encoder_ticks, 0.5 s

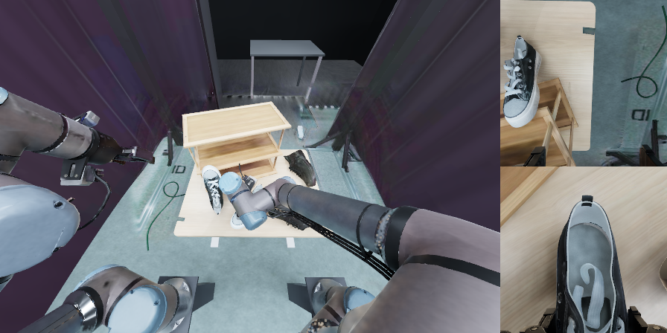R joints 122 -76 120 -136 -107 -111, 384 5 67, 18 -23 -96, -60 -80 7, 68. L joints 72 -126 113 -102 -82 -16, 372 365 414, 45 0 -89, -1 100 0, 88. Camera 80 8 763, 62 0 -79, 1 -100 0
3439,1178,3417,504,828,790,68,2868,616,3331,890,1119,1863,88

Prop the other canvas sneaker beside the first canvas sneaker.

3338,1040,3512,386,1048,1198,28,2868,616,3331,890,1119,1863,88
